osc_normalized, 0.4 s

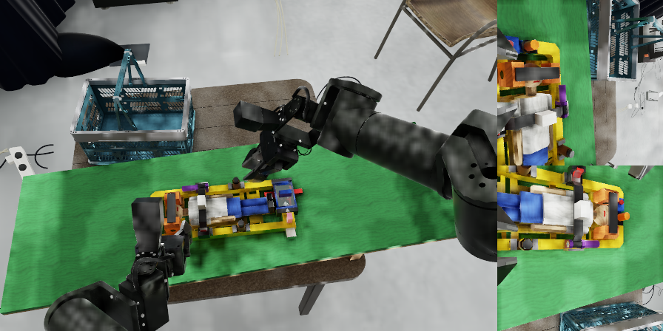R 590 -44 224, 3 57 -82, 100 -6 0, 27. L 479 136 226, 77 -11 -63, -13 -99 2, 44. Camera 143 37 937, 54 -9 -84, -17 -99 0

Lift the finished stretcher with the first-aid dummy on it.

[0.000, 0.000, 0.000, 0.000, 0.000, 0.000, 0.47, -0.007, -0.198, 0.047, -0.031, -0.113, -0.708, 0.38]
